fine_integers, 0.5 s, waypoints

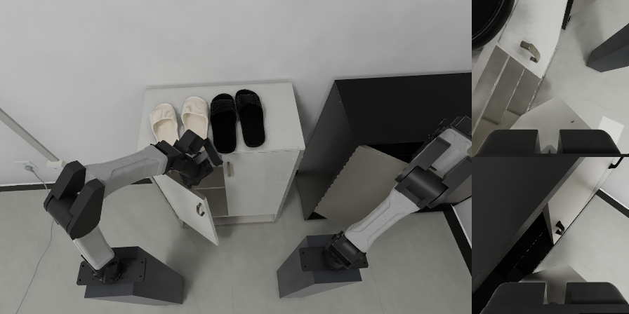R 287 -691 -41, 30 -33 -90, -77 -64 -3, 0. L 264 83 -42, 14 -36 -92, -91 -41 2, 0. Camera -136 -44 827, 50 -2 -87, -5 -100 -1
28699,-69053,-4085,26243,-12378,6325,0,26375,8334,-4194,24110,-15610,4703,0

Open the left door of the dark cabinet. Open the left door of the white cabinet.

28281,-70174,-4120,25664,-12578,6524,0,26859,7963,-4144,24053,-15621,5021,0
